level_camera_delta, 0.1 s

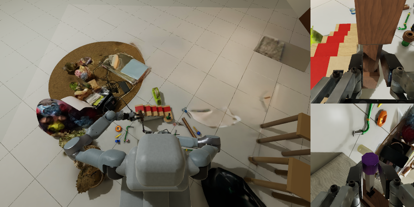R -90 1263 259, -70 61 36, -69 -71 -14, 22. L -117 1183 384, 85 50 16, 18 0 -98, 22. Camera 1453, 2 91 41, 100 -2 0

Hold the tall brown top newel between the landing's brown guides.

R498498513500500501478 L500500500500500500478
